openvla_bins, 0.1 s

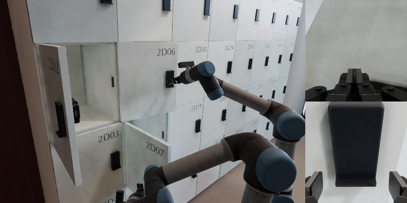R 128 -113 1220, -46 15 87, 86 -15 48, 68. L -49 424 941, 12 14 98, 6 -99 13, 1. Camera 888, 0 -95 -30

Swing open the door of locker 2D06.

125 128 132 128 128 128 185 128 128 128 128 128 128 0
